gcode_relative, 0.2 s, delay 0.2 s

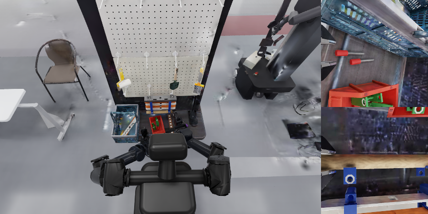R 604 -87 159, 95 30 0, 0 0 100, 24. L 417 158 59, 69 22 -69, 29 -96 -1, 27. Camera -156 18 1342, 57 1 -82, 0 -100 -1

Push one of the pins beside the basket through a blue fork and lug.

T1 G91 G1 X-0.2 Y0.5 Z0.4 A0.0 B0.0 C0.0 S0.0
T2 G91 G1 X-0.4 Y0.0 Z-0.2 A0.0 B0.0 C0.0 S28.4
